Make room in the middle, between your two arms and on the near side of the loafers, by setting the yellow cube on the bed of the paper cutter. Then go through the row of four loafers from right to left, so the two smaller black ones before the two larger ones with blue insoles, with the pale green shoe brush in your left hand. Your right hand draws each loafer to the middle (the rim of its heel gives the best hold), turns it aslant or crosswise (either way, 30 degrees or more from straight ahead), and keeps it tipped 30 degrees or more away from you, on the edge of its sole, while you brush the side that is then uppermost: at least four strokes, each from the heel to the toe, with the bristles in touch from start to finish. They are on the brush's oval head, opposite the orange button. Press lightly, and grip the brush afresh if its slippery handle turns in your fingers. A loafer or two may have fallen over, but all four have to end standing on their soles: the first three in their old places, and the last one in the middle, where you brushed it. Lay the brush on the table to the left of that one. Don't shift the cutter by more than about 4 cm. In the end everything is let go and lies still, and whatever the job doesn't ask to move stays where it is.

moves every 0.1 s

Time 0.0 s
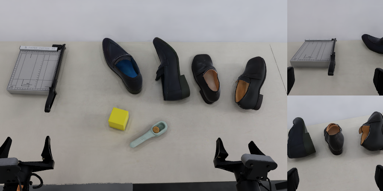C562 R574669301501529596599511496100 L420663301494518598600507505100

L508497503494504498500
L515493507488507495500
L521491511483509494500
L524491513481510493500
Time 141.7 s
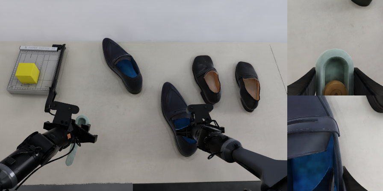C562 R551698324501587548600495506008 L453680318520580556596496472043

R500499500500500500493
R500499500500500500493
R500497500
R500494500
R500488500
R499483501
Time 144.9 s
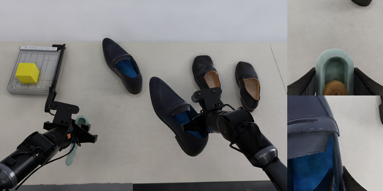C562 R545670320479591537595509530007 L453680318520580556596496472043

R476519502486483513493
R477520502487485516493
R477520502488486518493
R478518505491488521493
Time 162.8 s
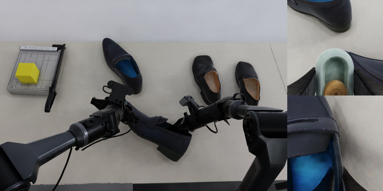C562 R529702322421560486549575545007 L483682338508579560592517464043

L521485477505505501490
L525490477505506500490
L527493475506506500490
L527494473506507501490
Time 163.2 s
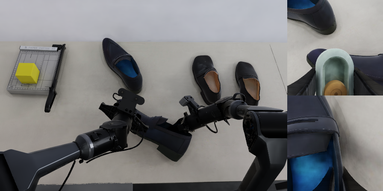C562 R529702322421560486549575545007 L492679331512576564588521459043

L522496476505505501490
L523496475505506502490
L522498476505506502490
L521498477505505502490
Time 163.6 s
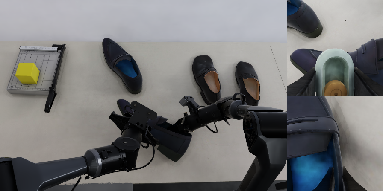C562 R529702322421560486549575545007 L499678323514573567585526454043

L515499486503503501490
L512498489502502501490
L511498490502503501490
L511498490502503501490
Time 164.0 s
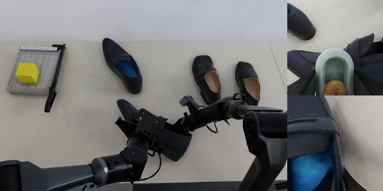C562 R529702322421560486549575545007 L504677318516570569582529451043

L511499491502503501490
L509499493
L507499494502501500490
L506499494
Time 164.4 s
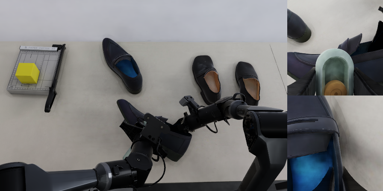C562 R529702322421560486549575545007 L508677316517569570581531450043

L506499494502501500490
L506499494501502501490
L504499496
L502500498
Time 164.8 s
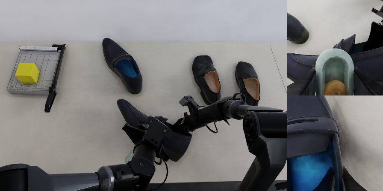C562 R529702322421560486549575545007 L509677314518568571580531449043

hold
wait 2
L513504493503503501490
L526507485505506502490
L532508481506507502490
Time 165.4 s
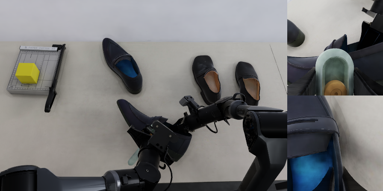C562 R529702322421560486549575545007 L513678312519567572578534448043

L535508480507507502490
L535507481507507502490
L533507482507507501490
L532512484506506503490
